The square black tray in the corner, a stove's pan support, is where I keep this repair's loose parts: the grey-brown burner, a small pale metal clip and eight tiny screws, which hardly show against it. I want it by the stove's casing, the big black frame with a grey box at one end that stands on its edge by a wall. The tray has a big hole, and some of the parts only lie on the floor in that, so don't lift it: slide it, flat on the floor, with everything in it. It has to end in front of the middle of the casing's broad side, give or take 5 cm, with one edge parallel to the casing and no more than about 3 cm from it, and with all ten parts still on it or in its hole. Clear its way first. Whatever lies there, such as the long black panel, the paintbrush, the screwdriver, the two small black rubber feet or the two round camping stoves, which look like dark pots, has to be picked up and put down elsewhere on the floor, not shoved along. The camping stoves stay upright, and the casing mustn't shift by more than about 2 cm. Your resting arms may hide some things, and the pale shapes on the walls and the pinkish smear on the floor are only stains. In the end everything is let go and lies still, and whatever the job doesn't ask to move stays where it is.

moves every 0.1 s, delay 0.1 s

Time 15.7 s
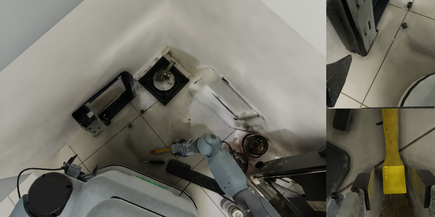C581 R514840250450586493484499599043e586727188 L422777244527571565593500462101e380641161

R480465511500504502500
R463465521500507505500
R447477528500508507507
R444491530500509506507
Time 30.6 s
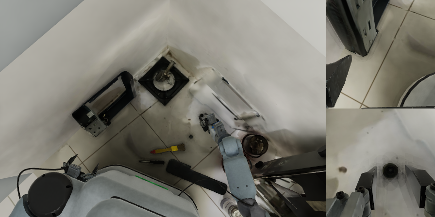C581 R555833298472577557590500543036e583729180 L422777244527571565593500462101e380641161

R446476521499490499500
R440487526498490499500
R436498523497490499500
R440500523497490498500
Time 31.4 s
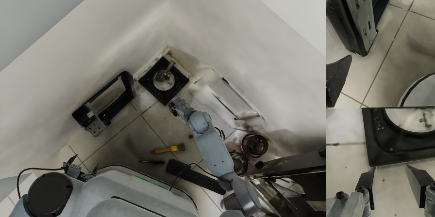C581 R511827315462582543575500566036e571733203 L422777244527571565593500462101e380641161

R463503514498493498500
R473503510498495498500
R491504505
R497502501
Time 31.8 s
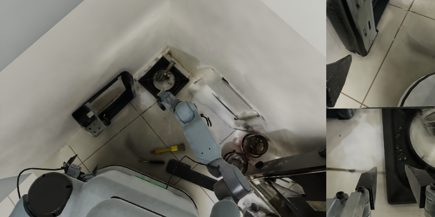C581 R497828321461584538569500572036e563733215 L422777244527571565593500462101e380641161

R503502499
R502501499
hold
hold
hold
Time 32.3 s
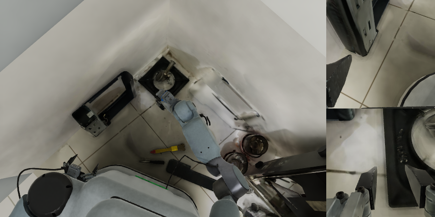C581 R496828321461584537569500572036e562733216 L422777244527571565593500462101e380641161

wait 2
R500510499
R501519498
R501523498
R501523498
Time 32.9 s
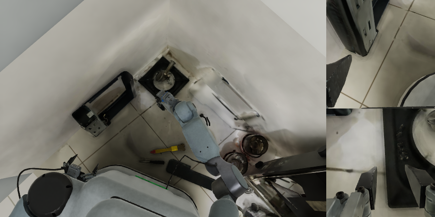C581 R497832321461584538569499573036e561733217 L422777244527571565593500462101e380641161

R499518498
R500513498e499497507
R499508499e503496507
R501505501
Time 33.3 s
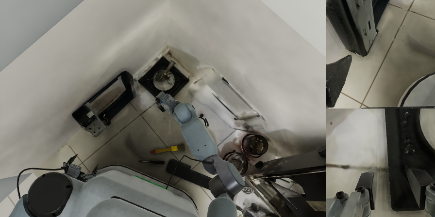C581 R496839320461584537569500573036e559733219 L422777244527571565593500462101e380641161

R501502501500500500463
R500501501500500500463
R498499501500500501475
R498499501500500501486
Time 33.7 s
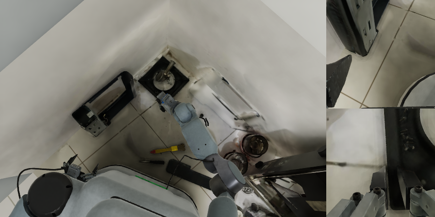C581 R497840320461585537569500573015e560733220 L422777244527571565593500462101e380641161

R498499501500500500486
R499499501500500500486
R499499501
R499500500
hold
R501501497501501500490
R503502493501502500490
R504502488500504500490
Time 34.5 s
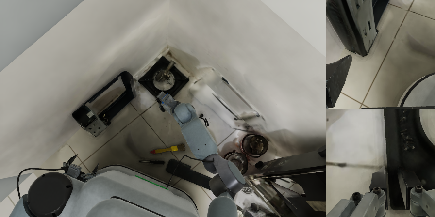C581 R497840320462584538569499572015e560733219 L422777244527571565593500462101e380641161

R505502485499506500490
R504502484499507500490
R503502485500507500490e508503483
R501501486500506500490e507502486
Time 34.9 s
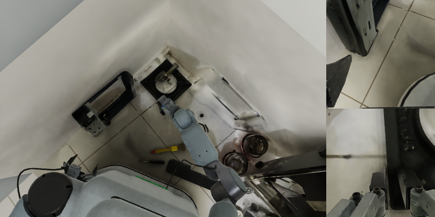C581 R499840315465584542576500565015e561735212 L422777244527571565593500462101e380641161

R501501487500505500490
R499502488499506500490
R499502489499507500490
R498501489500507500490
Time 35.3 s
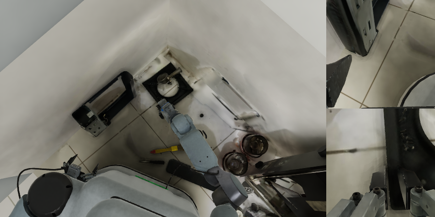C581 R499840312468584544581500559015e562736207 L422777244527571565593500462101e380641161

R498502489500507500490e501502490
R498502489499506500490e502501492
R499502490499505500490
R498502490499507500490
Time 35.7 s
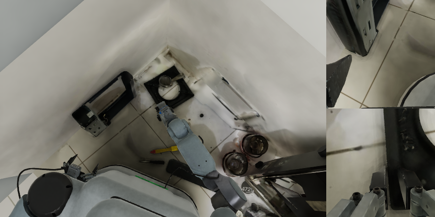C581 R498840308473584547586500551015e561738203 L422777244527571565593500462101e380641161

R497502489500508500490
R494502488500508500490e496503490
R493502487499509500490e496503491
R493502488499509500490
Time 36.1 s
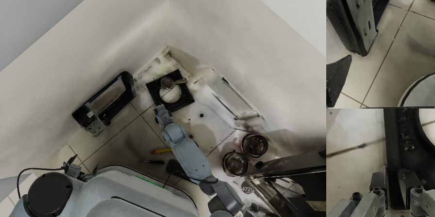C581 R497840306478584550591500541015e558739198 L422777244527571565593500462101e380641161

R492502488499510500490
R492502490499510500490
R493502491499509500490e493502496
R495502493499507500490e500500501
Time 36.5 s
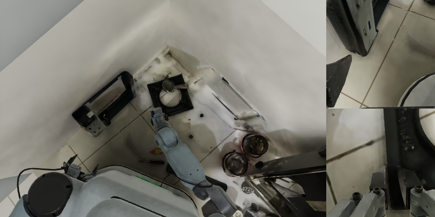C581 R493840303485584552596500528015e553741195 L422777244527571565593500462101e380641161

R497502494500504500490
R499502496
R500502496
R500502496
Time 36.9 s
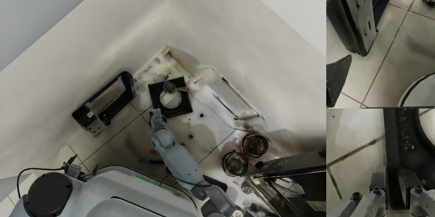C581 R492840302487584553597500523015e552741195 L422777244527571565593500462101e380641161

R500502496
R500502497
R500502497
R500502497
R500501497
R500501498
R500501498
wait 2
R501501499499500500520
R501500499499500500520
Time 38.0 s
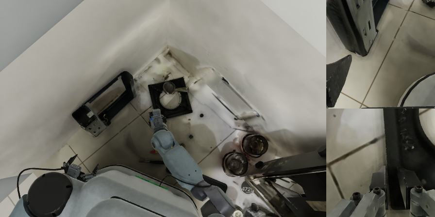C581 R492840301487584552597501523016e553741195 L422777244527571565593500462101e380641161

R501499500500500500517
R503500501500500499505e510497510
R504486502e517495509
R503471502
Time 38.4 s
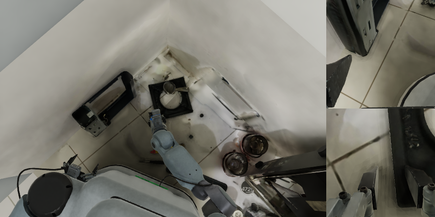C581 R492840300487585551598501522033e555741196 L422777244527571565593500462101e380641161

R500464507502490500500
R498465511503482502500
R510476514503476500500e554472537
R510481515502473499500e553465547
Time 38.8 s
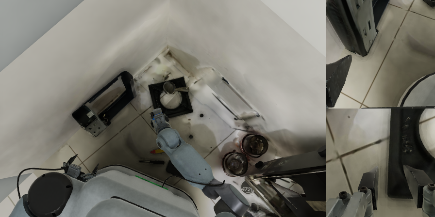C581 R493831300478585548592502538033e566736200 L422777244527571565593500462101e380641161

R514486517502471498500
R515491516502472499500
R520496515501472498500
R522498515501472498500
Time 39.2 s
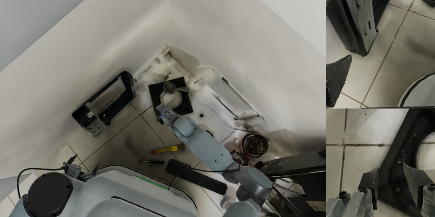C581 R497827303461585536570502572033e582723216 L422777244527571565593500462101e380641161

R523497515501473498500
R524498512501473497500
R525498508501472497500
R528499506501472497500
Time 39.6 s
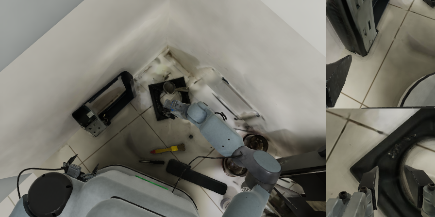C581 R505826305451585518536501593033e585711230 L422777244527571565593500462101e380641161

R531499501501473496500
R532499497502473496500
R533499491502474496500
R536499487501476495500
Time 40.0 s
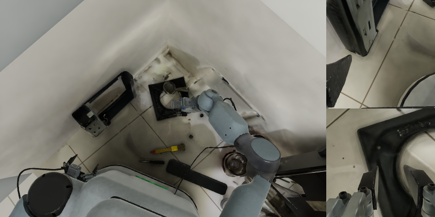C581 R518827302452587497492499600033e584704240 L422777244527571565593500462101e380641161

R529505489501484496500
R520510494501491497500
R508507496501496498500
R501502499e500504497
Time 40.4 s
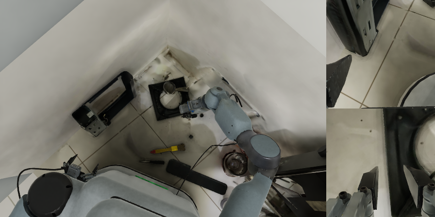C581 R527830298457590491477499597033e584702242 L422777244527571565593500462101e380641161

R497498501e500504497
R496498502
R497498502
R498498501
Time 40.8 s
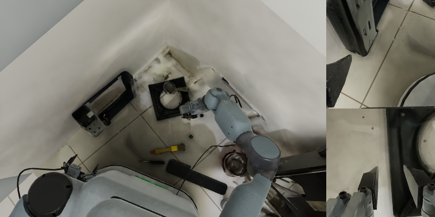C581 R527830297457590491477499597033e584703241 L422777244527571565593500462101e380641161

R498498501
R499498502
R500499502
hold
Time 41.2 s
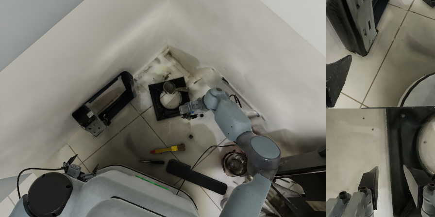C581 R527830297457590491477499597033e583703241 L422777244527571565593500462101e380641161

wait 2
R501507504
R501514507
R501520504
R503522500
R503518499
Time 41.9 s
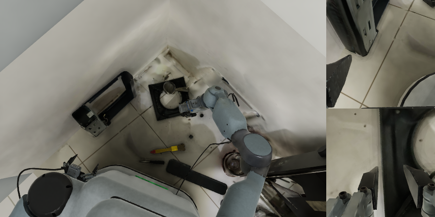C581 R526834300457590491476498597033e578706243 L422777244527571565593500462101e380641161

R503514498
R502510498
R501508497
R500505497499499500467
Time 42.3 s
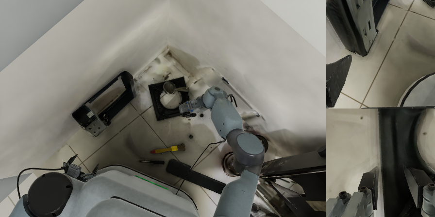C581 R527839300457590491477498597033e574709244 L422777244527571565593500462101e380641161

R500503497499499500467
R501502498500500500478e499505496
R501502498500500500486e501504495
R500502498500501501486
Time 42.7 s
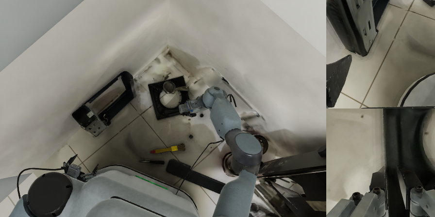C581 R527839300457590490475498597015e573710243 L422777244527571565593500462101e380641161

R500502498500500500486
R500502498
R500502498
R500502498
R500502498
R498501496500502500490
R496500495499504500490
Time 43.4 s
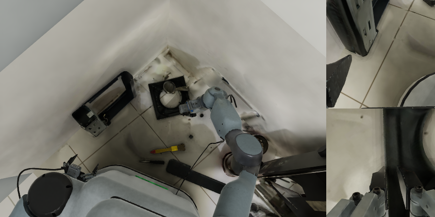C581 R527839300456590491476498597015e573710243 L422777244527571565593500462101e380641161

R493500493499505500490
R491501492500506500490
R490500491500506501490
R489500491500506501490
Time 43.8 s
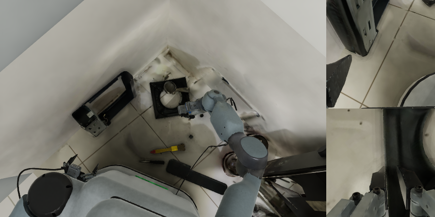C581 R525839298456590495486499599015e578710240 L422777244527571565593500462101e380641161

R489500491500506500490
R488500492500506500490
R488500492500506501490
R488500492500507501490
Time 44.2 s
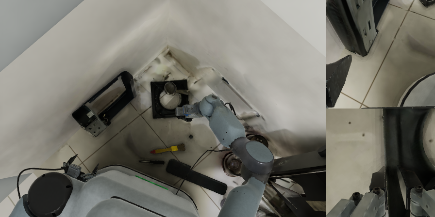C581 R522839296456590499494499600015e581710236 L422777244527571565593500462101e380641161

R489500492500507501490
R489500492500506501490
R489500493500506501490
R488500493499507500490e503510485
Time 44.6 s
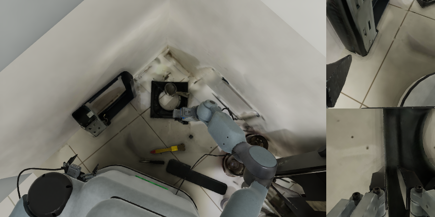C581 R518839294456590503504499600015e584712232 L422777244527571565593500462101e380641161

R487500493499508500490e503511483
R485500492500509501490
R483500491500510501490
R481500490500512500490
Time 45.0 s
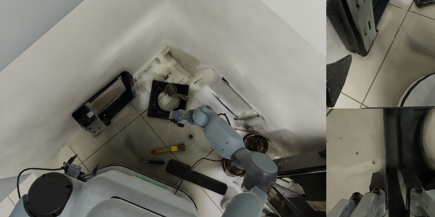C581 R513839292456590508517499599015e585715227 L422777244527571565593500462101e380641161

R478500489500514500490
R476499488500515501490
R474499488500515501490
R473499489500515501490
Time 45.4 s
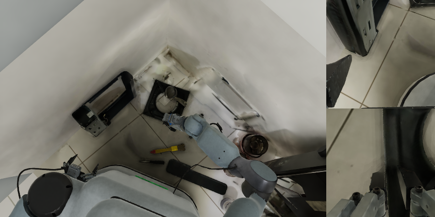C581 R505839289459590517537499593015e584720219 L422777244527571565593500462101e380641161

R472499489500516501490
R471499489500516501490
R466499486500516501490
R462499484500516501490
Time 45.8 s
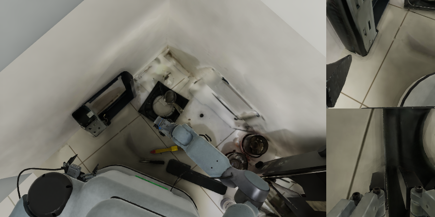C581 R495839285464589527557499582015e579728210 L422777244527571565593500462101e380641161

R459499480499514501490
R459499477499512501490e471518479
R461499474500507501490e478512485
R463499472
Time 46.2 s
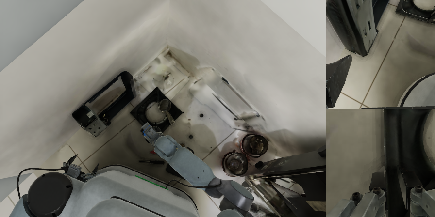C581 R479839277469590532571499570015e568736201 L422777244527571565593500462101e380641161

R464499473
R465499474
R469499478e484506496
R473499481e487504501
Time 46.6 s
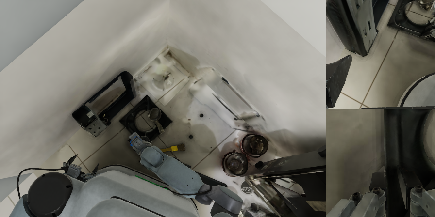C581 R463839264469590532572500570015e559739196 L422777244527571565593500462101e380641161

R478499487
R480499490
R484499493
R487499494e494501506
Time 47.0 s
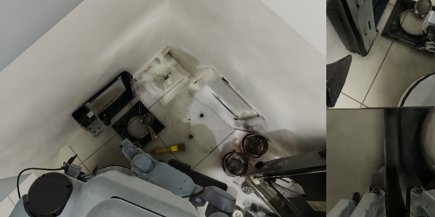C581 R455839259469590532571500570015e555741196 L422777244527571565593500462101e380641161

R495499500e499499509
R500499504
R503499507
R503499507
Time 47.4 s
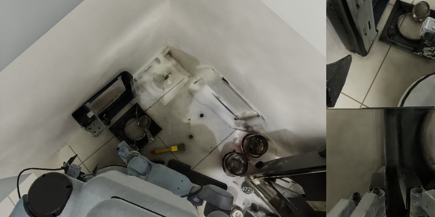C581 R452839256469590531571500570015e554741198 L422777244527571565593500462101e380641161

R503499507
R503499507
R502499505
R501499503
R500499502
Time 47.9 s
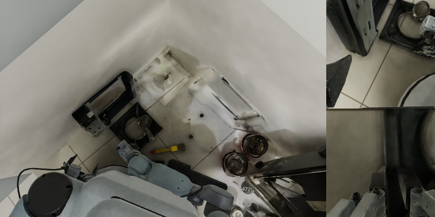C581 R452839257469589532572500570015e554741198 L422777244527571565593500462101e380641161

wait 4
R500499500500500500516
R500499500500500500516
R499499500500500500514
Re505497514
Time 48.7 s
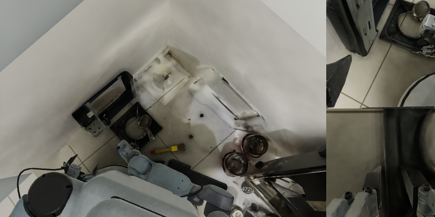C581 R453839258469589533572499570027e554741198 L422777244527571565593500462101e380641161

R500492499501501501500e510496513
R500483501503501502500
R501472499503504505500
R504464501504506506500
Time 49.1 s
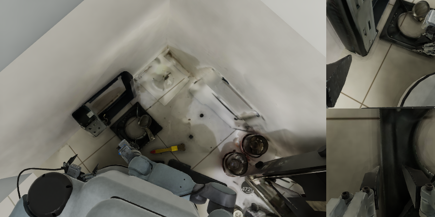C581 R453834259468588536573498568029e558739200 L422777244527571565593500462101e380641161

R507461506505506506500e525492498
R509461510505506506500e526490504
R511470511505504505500
R509480507503503504500
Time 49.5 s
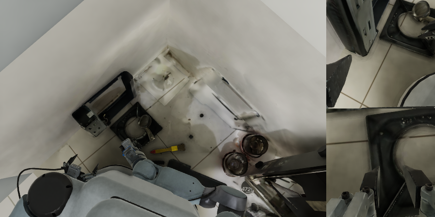C581 R457820263465582546579499562029e566737198 L422777244527571565593500462101e380641161

R505491502
R501496501e504497507
Re503498507
R500501498
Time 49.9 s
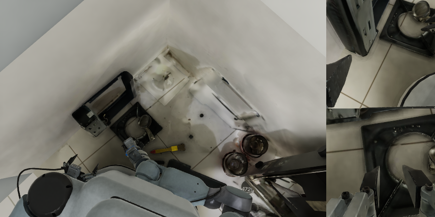C581 R460816265465580548580499560029e570735198 L422777244527571565593500462101e380641161

R499501496
R499501496
R499501498
hold
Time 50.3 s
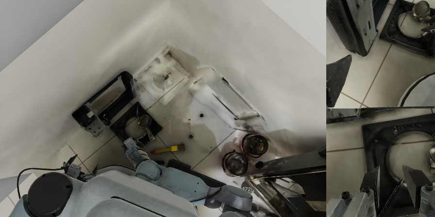C581 R459816264464580548580500560029e570735198 L422777244527571565593500462101e380641161

hold
hold
hold
hold
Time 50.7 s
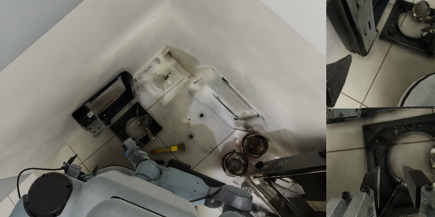C581 R459816264464580548580500560029e570735199 L422777244527571565593500462101e380641161

hold
hold
hold
hold
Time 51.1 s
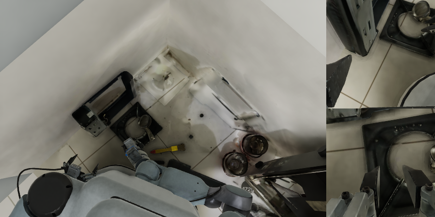C581 R459816264464580548580500560029e570735199 L422777244527571565593500462101e380641161

hold
hold
hold
hold
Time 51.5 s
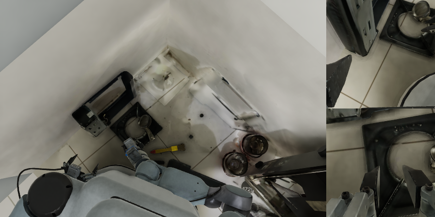C581 R459816264464580548580500560029e570735199 L422777244527571565593500462101e380641161

done
